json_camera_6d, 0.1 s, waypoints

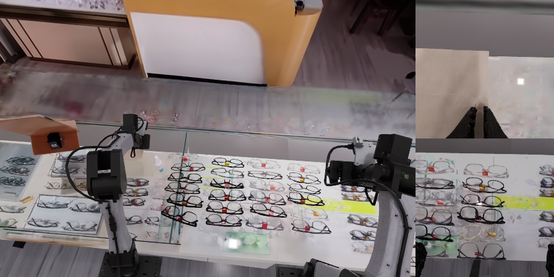R 417 105 756, 2 8 100, 100 7 -3, 94. L -301 20 1159, 2 9 100, 100 6 -3, 8. Camera 999, 1 -55 -83
{"right": {"position": [0.417, 0.105, 0.756], "rotation": [0.072, -0.994, 0.080, 0.997, 0.070, -0.026], "gripper": 0.094}, "left": {"position": [-0.301, 0.020, 1.159], "rotation": [0.059, -0.995, 0.085, 0.998, 0.057, -0.027], "gripper": 0.008}}

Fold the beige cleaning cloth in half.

{"right": {"position": [0.417, 0.105, 0.756], "rotation": [0.072, -0.994, 0.080, 0.997, 0.070, -0.026], "gripper": 0.094}, "left": {"position": [-0.328, -0.016, 1.105], "rotation": [0.058, -0.995, 0.081, 0.998, 0.056, -0.036], "gripper": 0.000}}
